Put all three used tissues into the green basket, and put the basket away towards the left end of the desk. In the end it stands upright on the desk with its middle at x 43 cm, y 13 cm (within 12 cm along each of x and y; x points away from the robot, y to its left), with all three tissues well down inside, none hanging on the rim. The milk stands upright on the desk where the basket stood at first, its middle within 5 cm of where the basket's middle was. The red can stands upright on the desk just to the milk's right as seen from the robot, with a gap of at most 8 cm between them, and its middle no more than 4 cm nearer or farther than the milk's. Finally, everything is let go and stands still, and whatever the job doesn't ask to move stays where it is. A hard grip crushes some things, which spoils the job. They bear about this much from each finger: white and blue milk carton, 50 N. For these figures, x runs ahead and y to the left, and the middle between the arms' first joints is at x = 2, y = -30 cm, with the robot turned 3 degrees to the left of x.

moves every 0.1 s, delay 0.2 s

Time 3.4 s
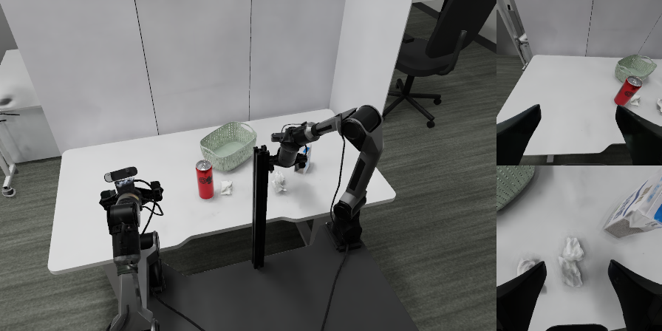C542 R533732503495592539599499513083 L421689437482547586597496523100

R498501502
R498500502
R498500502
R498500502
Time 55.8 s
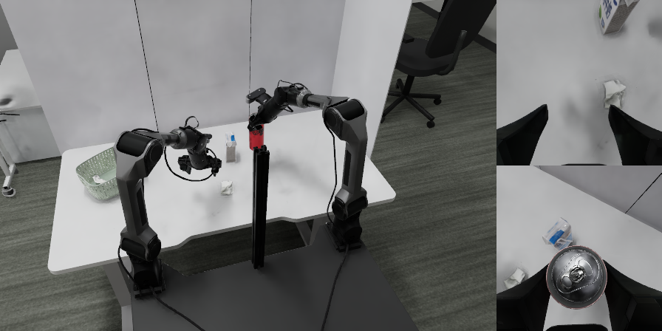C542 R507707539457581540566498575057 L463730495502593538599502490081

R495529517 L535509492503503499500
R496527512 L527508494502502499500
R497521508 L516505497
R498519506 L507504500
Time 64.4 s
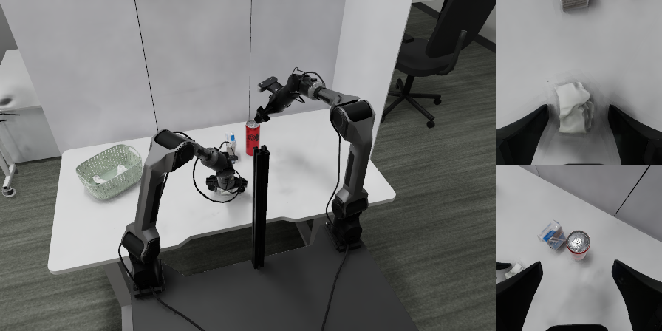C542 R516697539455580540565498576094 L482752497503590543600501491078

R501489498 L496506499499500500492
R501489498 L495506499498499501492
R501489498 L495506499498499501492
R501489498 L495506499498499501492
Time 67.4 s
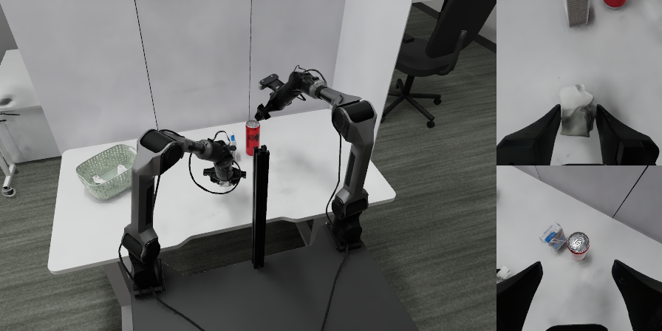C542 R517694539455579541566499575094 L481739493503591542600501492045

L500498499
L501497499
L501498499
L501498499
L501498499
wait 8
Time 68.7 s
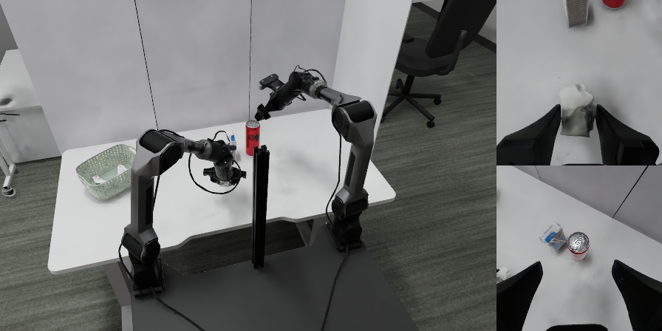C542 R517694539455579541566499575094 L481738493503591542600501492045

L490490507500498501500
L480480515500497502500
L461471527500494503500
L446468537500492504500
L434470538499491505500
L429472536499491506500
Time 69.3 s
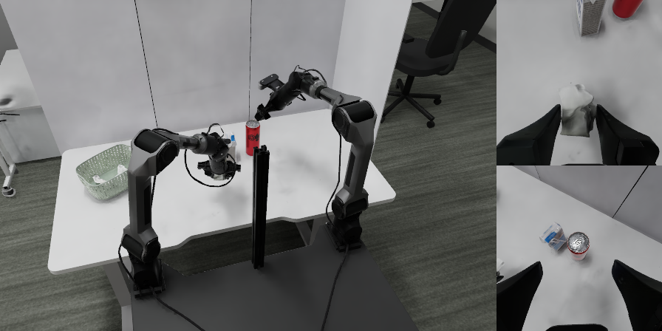C542 R517694539455579541566499575094 L473732497499591541600503496045

L425476530498491505500
L423477526498491505500
L420480521497491504500
L419482517497492504500
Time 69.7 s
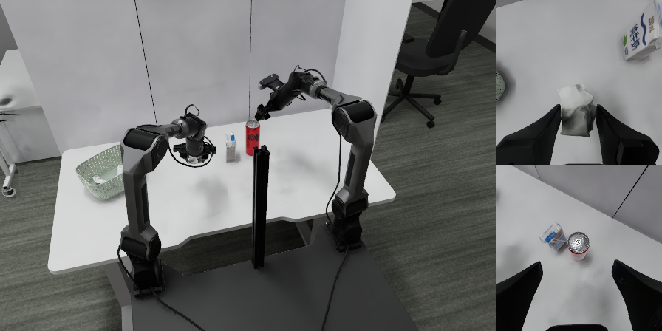C542 R517694539455579541566499575094 L449724508489592538599510507045

L417486511496492504500
L416491507496492504500
L416498501495492503500
L416502498494493503500
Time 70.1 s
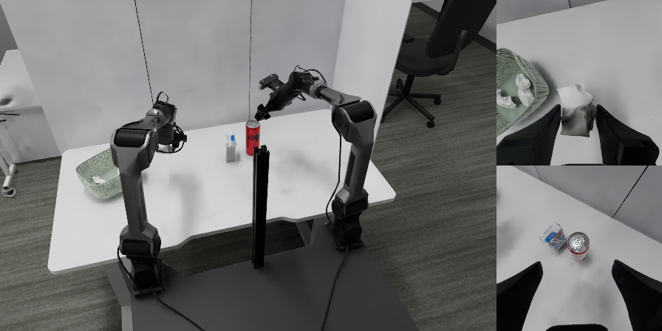C542 R517694539455579541566499575094 L422718513481592533598514516045

L417509493494493502500
L418515490494493502500
L425526488494494501500
L432533488494494500500
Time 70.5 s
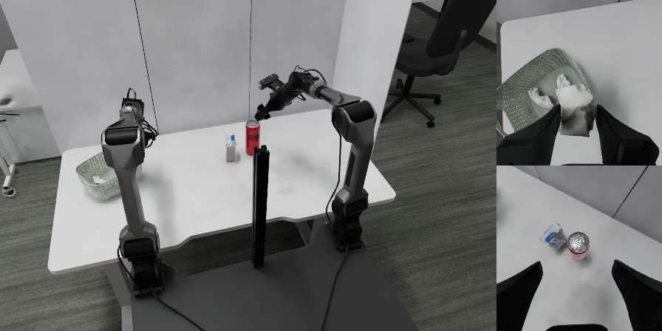C542 R517694539455579541566499575094 L394719511476594525595518524045

L448538490495495500500
L459539495496496500500
L471536499498498500500
L479533501499499500500
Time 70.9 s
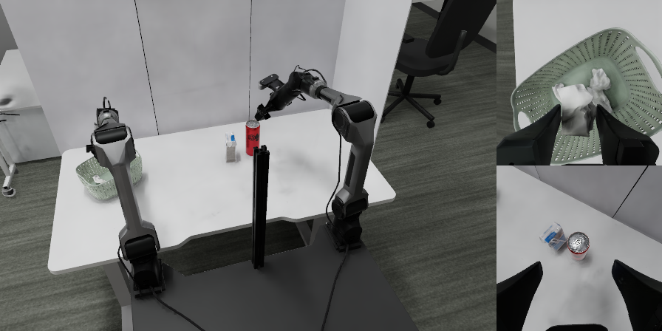C542 R517694539455579541566499575094 L374730505475596514594520529045

L485527502
L489523502500499501500
L492516501500499501522
L494510501500499501522
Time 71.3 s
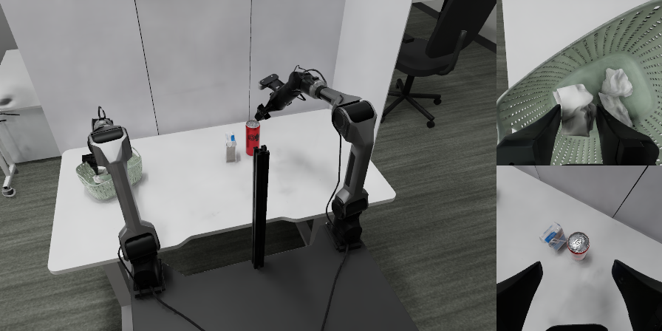C542 R517694539455579541566499575094 L369740504476596511594520529045

L494505501501499501512
L494504502
L494504502
L494504501
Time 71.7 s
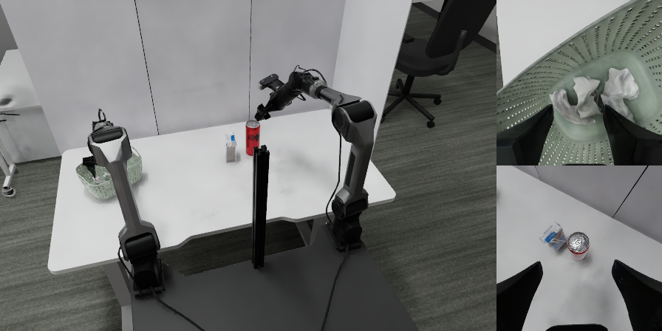C542 R517694539455579541566499575094 L369742504477597511594520529066

L494504501
L494503501
L494504501
L494504501
L494504501
L494504501
L495504501
L495503501
L497501501
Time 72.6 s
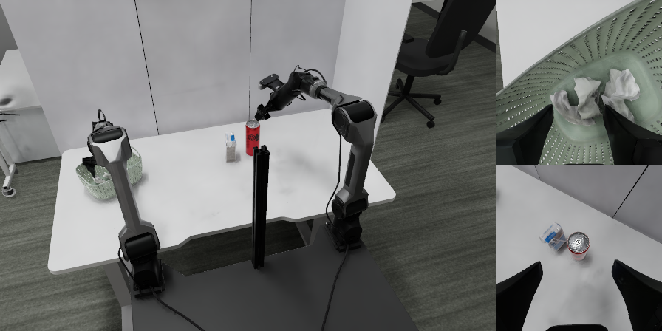C542 R517694539455579541566499575094 L369742504476597511594520529066

L498501500
L498501500
L498501500
L498501501
L498501500
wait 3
L501488499
L503476498
L506458496
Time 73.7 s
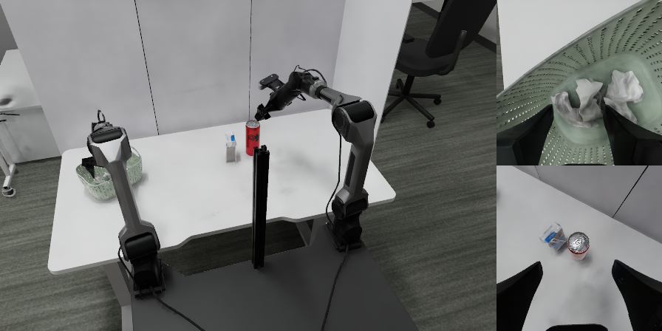C542 R517694539455579541566499575094 L368743504476596511593520530066

L509444496
L510441497
L512445497
L512457497
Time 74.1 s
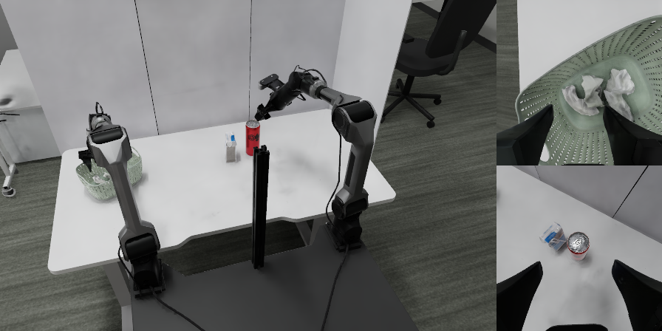C542 R517694539455579541566499575094 L368731503474596511593521531066

L511466497
L509478498
L507487500
L506492501
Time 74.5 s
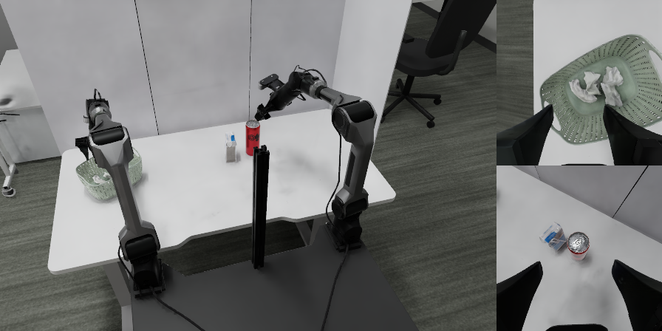C542 R517694539455579541566499575094 L370719502474596511592521531066

L505493501
L505493502
L505493502
L505493502
L505494501
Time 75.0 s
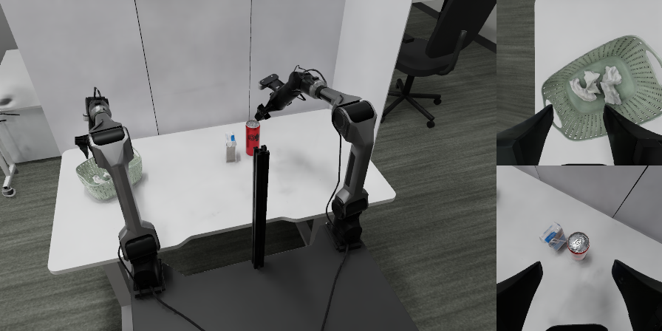C542 R517694539455579541566499575094 L370717502474596511593521531066

L505494501
L505494501
L505494501
L505494501
L505495501
L503496501
L502498501
hold
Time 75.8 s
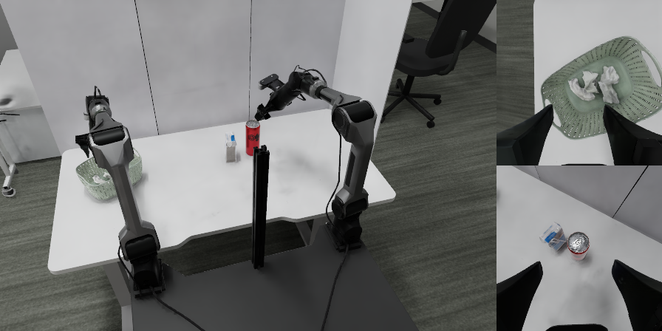C542 R517694539455579541566499575094 L371716502475596511593521531066

hold
hold
hold
hold
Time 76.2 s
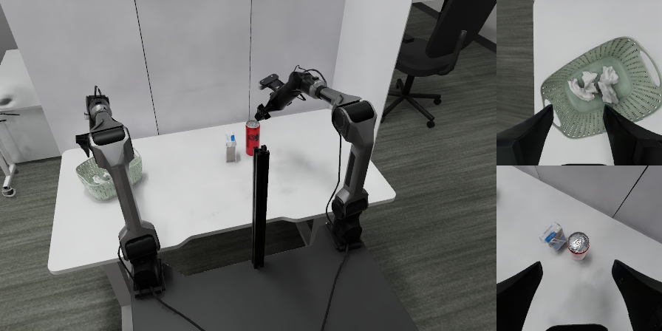C542 R517694539455579541566499575094 L371716502475596511593521530066

hold
hold
hold
hold
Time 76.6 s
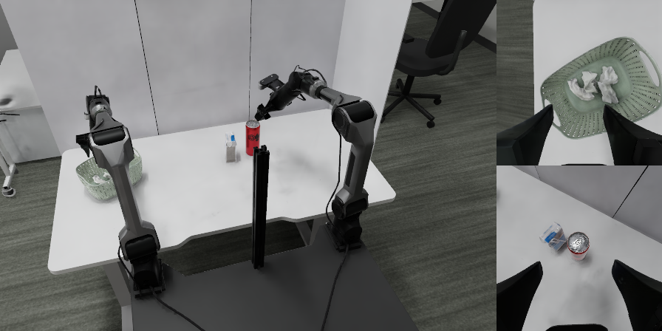C542 R517694539455579541566499575094 L371716502475596511593521530066

hold
hold
hold
hold
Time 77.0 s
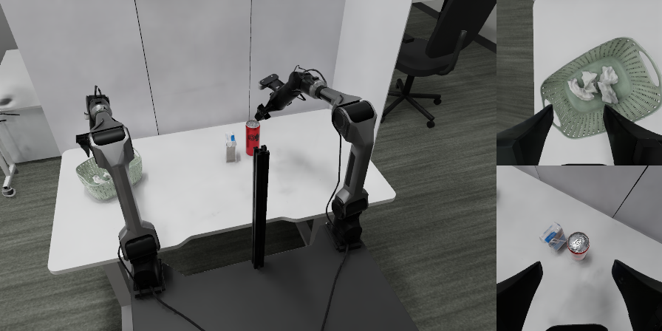C542 R517694539455579541566499575094 L371716502475596512593521530066

done
